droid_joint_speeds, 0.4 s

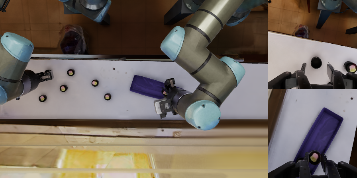R joints -128 -98 90 -91 -95 -141, -434 -116 76, -4 16 -99, 97 23 0, 29. L joints 241 -109 100 -81 -90 -38, -368 375 53, 0 -1 -100, 17 -99 1, 48. Camera -253 1 848, -21 1 -98, 0 -100 -1

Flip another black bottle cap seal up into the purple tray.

[-0.04, 0.07, -0.05, 0.18, 0.14, 0.05, 1.00, 0.00, 0.00, 0.00, 0.00, 0.00, 0.00, 0.45]
